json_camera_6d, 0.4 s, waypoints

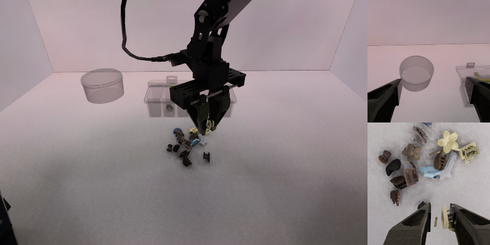R 51 4 445, 3 81 58, 81 -36 46, 19. L -254 -217 304, 13 -19 97, 99 -3 -14, 69. Camera 337, -1 -81 -59
{"right": {"position": [0.051, 0.004, 0.445], "rotation": [-0.585, -0.458, 0.670, 0.811, -0.358, 0.463], "gripper": 0.019}, "left": {"position": [-0.254, -0.217, 0.304], "rotation": [-0.052, -0.982, -0.183, 0.990, -0.026, -0.141], "gripper": 0.069}}

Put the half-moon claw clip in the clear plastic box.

{"right": {"position": [0.042, -0.046, 0.490], "rotation": [-0.862, -0.318, 0.394, 0.504, -0.620, 0.602], "gripper": 0.011}, "left": {"position": [-0.254, -0.217, 0.304], "rotation": [-0.051, -0.982, -0.184, 0.990, -0.025, -0.140], "gripper": 0.069}}
